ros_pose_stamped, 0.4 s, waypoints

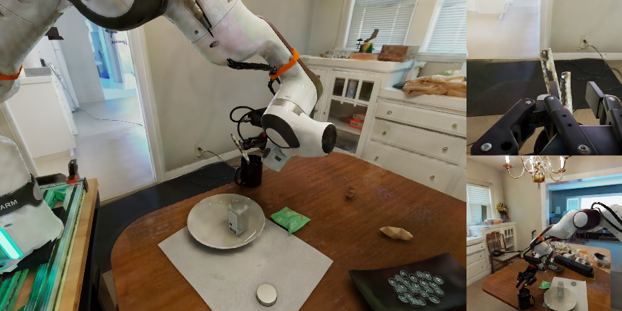R 615 145 157, -17 93 -34, 98 18 0, 36. Camera 285 -527 485, 34 82 -46, 92 -39 -2
pose: {position: {x: 0.6151, y: 0.1451, z: 0.1572}, orientation: {x: -0.523, y: -0.629, z: -0.370, w: 0.441}}
gripper: {position: 0.0363}

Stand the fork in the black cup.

pose: {position: {x: 0.6197, y: 0.1052, z: 0.2042}, orientation: {x: -0.526, y: -0.628, z: -0.367, w: 0.440}}
gripper: {position: 0.0534}
